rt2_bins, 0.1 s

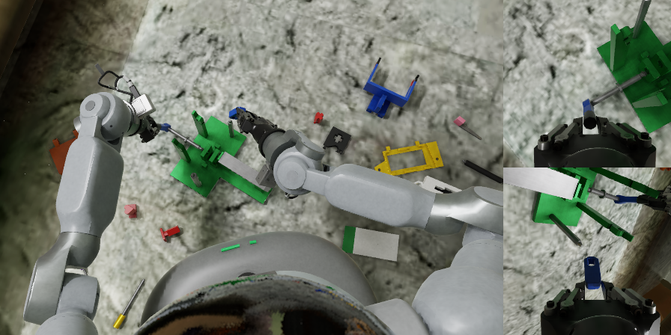R 511 -63 222, 72 25 -65, 24 79 57, 24. L 554 166 117, 23 -18 -96, -94 -31 -16, 19. Camera 115 -5 1261, 24 -5 -97, -20 -98 0

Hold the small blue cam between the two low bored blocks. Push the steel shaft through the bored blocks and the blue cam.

0 125 135 128 118 125 138 255 128 127 128 128 128 128 255
